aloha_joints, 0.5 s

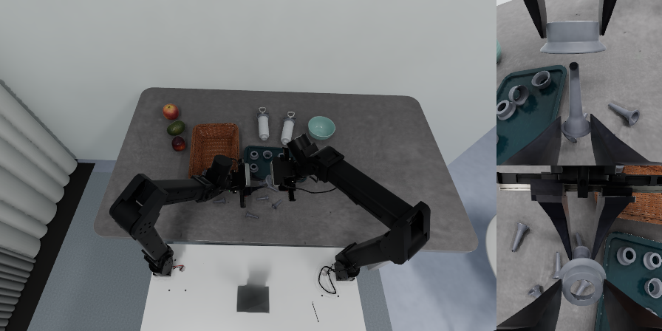R joints 36 81 68 -47 -17 -60, 257 -63 177, 20 52 -83, 95 9 29, 32. L joints -37 92 41 20 35 41, 274 -19 112, 22 -87 -44, -95 -8 -31, 20. Camera -185 22 953, 54 0 -84, 2 -100 1
[-0.645, 1.610, 0.712, 0.347, 0.613, 0.719, 0.23, 0.624, 1.410, 1.187, -0.812, -0.295, -1.052, 0.36]

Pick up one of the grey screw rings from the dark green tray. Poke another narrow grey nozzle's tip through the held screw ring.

[-0.686, 1.566, 0.762, 0.267, 0.577, 0.693, 0.00, 0.624, 1.410, 1.188, -0.812, -0.294, -1.051, 0.00]
